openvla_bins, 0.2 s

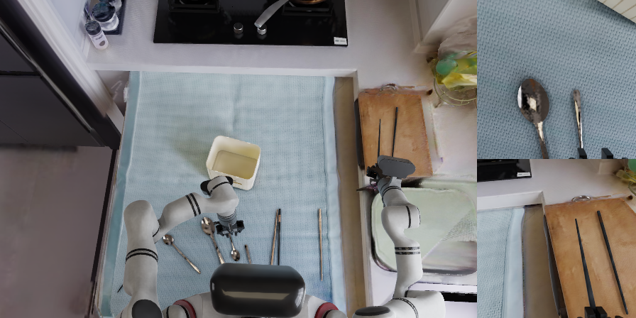R 456 26 1309, 12 -37 92, 99 16 -7, 6. L -23 244 1317, 6 49 87, 98 -20 5, 21. Camera 1385, -1 -35 -94

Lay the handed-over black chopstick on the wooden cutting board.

159 110 134 128 130 133 0 124 129 129 126 122 118 81
